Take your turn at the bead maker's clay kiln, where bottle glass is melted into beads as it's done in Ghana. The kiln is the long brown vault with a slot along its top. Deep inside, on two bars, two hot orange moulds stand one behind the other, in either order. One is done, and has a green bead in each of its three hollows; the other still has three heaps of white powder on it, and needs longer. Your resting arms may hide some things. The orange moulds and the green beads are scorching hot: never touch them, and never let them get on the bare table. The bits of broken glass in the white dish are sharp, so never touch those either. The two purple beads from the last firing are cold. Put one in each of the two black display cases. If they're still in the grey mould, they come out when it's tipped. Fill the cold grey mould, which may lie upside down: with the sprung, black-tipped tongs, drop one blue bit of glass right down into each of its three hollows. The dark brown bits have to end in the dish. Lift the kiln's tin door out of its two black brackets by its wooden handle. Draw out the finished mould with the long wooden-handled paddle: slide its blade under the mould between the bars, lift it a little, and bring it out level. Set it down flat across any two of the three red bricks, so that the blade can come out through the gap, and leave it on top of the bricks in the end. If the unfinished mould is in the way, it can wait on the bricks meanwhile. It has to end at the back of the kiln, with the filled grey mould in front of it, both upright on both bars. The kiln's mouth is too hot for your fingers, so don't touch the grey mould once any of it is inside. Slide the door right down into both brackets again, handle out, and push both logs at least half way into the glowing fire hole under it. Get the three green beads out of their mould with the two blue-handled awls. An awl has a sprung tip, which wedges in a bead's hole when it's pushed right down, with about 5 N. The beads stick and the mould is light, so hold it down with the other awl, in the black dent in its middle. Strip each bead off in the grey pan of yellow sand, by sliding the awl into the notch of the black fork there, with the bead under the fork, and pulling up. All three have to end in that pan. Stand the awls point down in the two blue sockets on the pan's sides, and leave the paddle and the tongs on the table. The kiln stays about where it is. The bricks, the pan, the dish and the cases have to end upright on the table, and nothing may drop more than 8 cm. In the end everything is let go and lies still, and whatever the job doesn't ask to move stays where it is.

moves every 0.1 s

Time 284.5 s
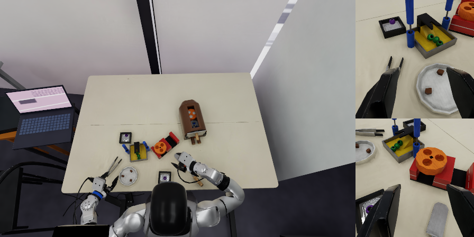C565 R489740307421544542547501588051e559725262 L413743290534540585593499463052e416705213

hold
hold
hold
hold
hold
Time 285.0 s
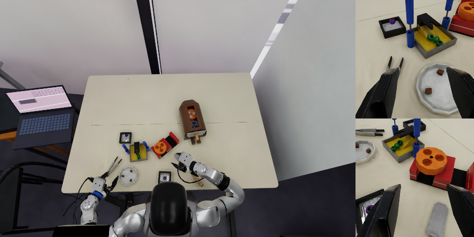C565 R489740307421544542547501588051e559724262 L413743290534540585593499463052e416705213

done
